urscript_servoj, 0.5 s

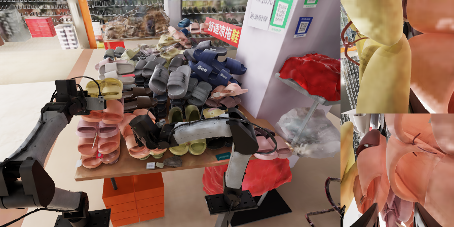R joints 71 92 69 -6 44 108, 259 74 192, 87 36 -34, -29 -18 -94, 35. L joints -4 67 71 -27 0 90, 376 285 285, 92 -6 -39, -39 3 -92, 17. Camera -367 6 711, 80 -11 -58, -14 -99 0
servoj([1.2310, 1.6024, 1.2076, -0.1033, 0.7723, 1.8797]) # right
rq_move(163) # right
servoj([-0.0698, 1.1623, 1.2342, -0.4789, -0.0009, 1.5766]) # left
rq_move(211) # left

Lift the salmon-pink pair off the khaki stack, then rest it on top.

servoj([1.2432, 1.6430, 1.2567, -0.0876, 0.8391, 1.8816]) # right
rq_move(166) # right
rq_move(255) # left
